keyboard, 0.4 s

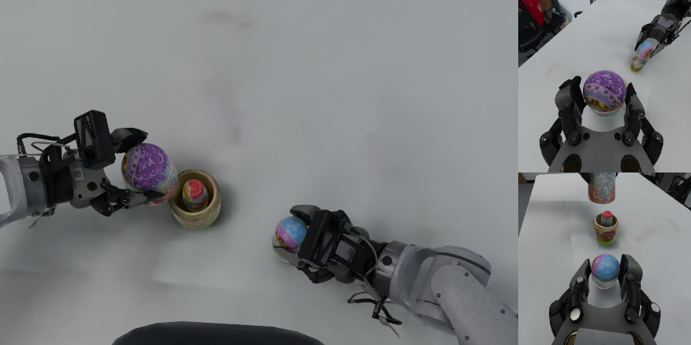R 40 1146 289, -85 34 40, 40 -6 91, 51. L -149 1088 364, 90 34 28, 28 5 -96, 72. Camera 1240, 0 95 31, 100 0 0

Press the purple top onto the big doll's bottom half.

R> x21 L> d27 r1 s4 x23
